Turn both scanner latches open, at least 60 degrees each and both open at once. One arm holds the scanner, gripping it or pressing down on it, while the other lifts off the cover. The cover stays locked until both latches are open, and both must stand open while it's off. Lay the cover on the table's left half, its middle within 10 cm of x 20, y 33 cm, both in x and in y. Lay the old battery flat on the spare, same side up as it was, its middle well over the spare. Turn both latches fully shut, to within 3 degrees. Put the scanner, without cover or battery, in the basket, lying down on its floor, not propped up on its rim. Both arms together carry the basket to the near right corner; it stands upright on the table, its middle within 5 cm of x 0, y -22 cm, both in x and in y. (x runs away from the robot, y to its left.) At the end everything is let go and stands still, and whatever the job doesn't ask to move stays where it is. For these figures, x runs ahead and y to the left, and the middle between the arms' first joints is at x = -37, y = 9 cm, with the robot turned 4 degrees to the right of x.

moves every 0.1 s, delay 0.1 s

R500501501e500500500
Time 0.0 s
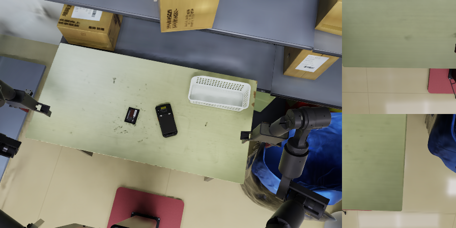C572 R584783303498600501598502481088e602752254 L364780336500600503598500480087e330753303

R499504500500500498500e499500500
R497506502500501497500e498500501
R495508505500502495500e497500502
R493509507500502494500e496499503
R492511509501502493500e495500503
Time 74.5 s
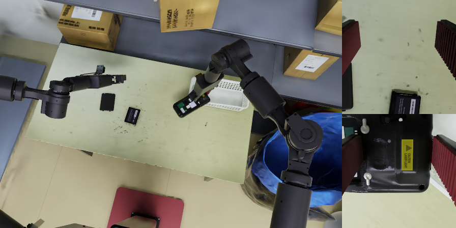C572 R538780356497599510592499540056e583672283 L445769372529584546596473488061e340674329

R561503512502535501490e519489491
R558501510502531500490e518490491
R550500507502526500490e514492492
R538500505502520501490e511493494
R523500503501511500490e507496496
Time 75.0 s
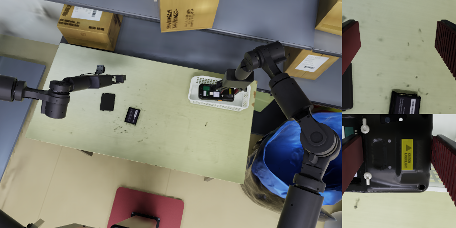C572 R564782361502599513599500486056e591667279 L445769372529584546596473488061e340674329

R509499501500504500490e502499499
hold
hold
hold
hold
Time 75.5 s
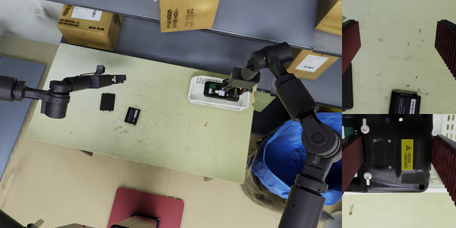C572 R567782361503599513598500482056e592669279 L445769372529584546596473488061e340674329

R500524502e498511505
R500568502e494534512
R502578497e494540512
R501544493e497522506
R500512496
hold
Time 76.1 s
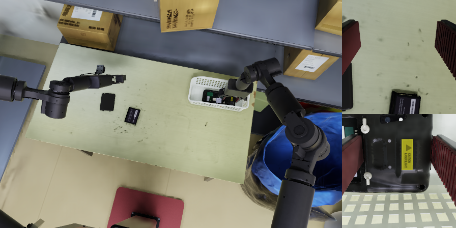C572 R568805361503599513598500482056e590678282 L445769372529584546596473488061e340674329

hold
hold
R500506500
R500512500
R500508500
R500506499
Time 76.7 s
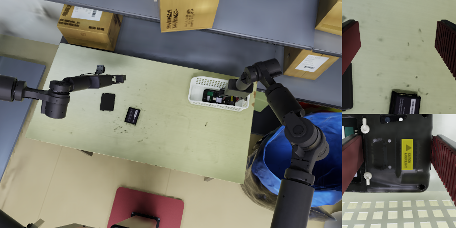C572 R568807361503599513598500481056e590679282 L445769372529584546596473488061e340674329

R500507500
R500504500
hold
R500501500500500500516
R500501499500500500516
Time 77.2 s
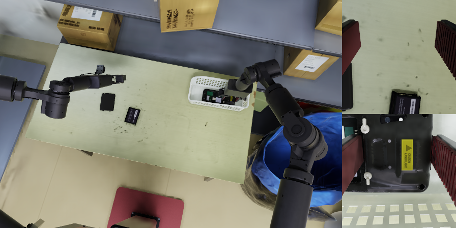C572 R568808362502599514598500481057e590680283 L445769372529584546596473488061e340674329

R500501499500500500513
hold
hold
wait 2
R500494500
R500488500
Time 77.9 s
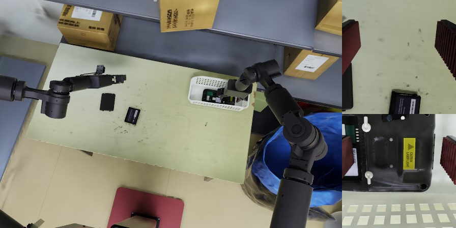C572 R567808361502599514598500482069e590680282 L445769372529584546596473488061e340674329

R500486501
R500485501
R499489500
R501489500500500500492
R504487500500500500492
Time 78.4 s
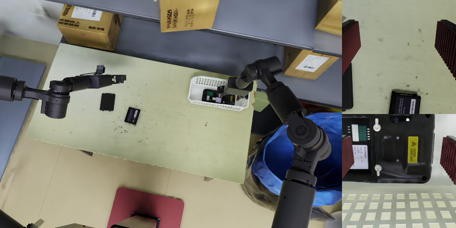C572 R567801362502599514598501482068e591676282 L445769372529584546596473488061e340674329

R505486500500500500484
R504486500500500500484
R504486500500500500484
R504486499500500501493
R504487499
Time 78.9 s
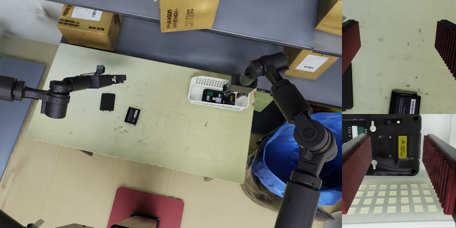C572 R569794362501599514598501482041e593673280 L445769372529584546596473488061e340674329

R507488499
R509489499499500502500
R510490499499500503500
R511490499499501503500
R511490498499501503500
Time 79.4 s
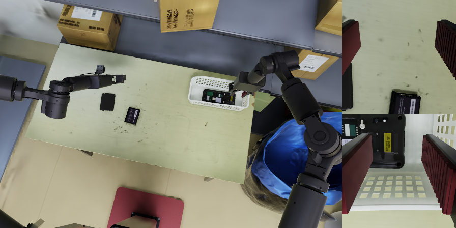C572 R574789360499599512598504483041e597671277 L445769372529584546596473488061e340674329

R510490499499501503500
R510490498499500503500
R510493499
R509495499499501502500
R507496499
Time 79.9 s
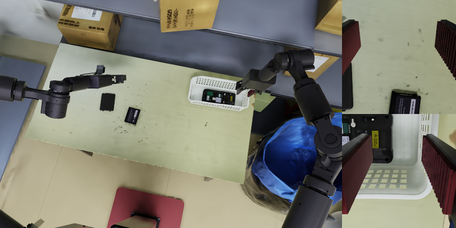C572 R579784360494599511598508482041e601670275 L445769372529584546596473488061e340674329

R507496499500500502500
R506497499
R506497499499500502500
R505497499
R505498499
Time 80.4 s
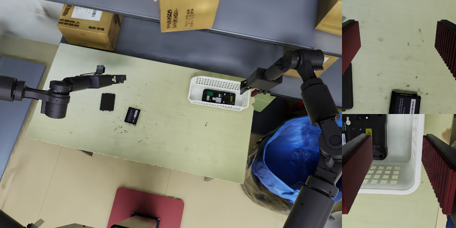C572 R582783359491599510598510483041e603671274 L445769372529584546596473488061e340674329

R504498499
R504498499500500501500
R504498499
R503498500499501501500
R502499500
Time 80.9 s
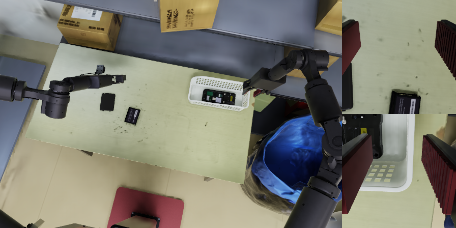C572 R585781359490599509598512482041e604671274 L445769372529584546596473488061e340674329

R502499500
R502499499
R502499500
R502499500500500501500
R502499500
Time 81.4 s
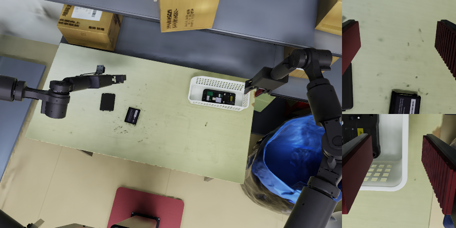C572 R585781358489599509598512482041e604671274 L445769372529584546596473488061e340674329

R502499499
R502498499
R502498500500500501500
R502499500
R502499500
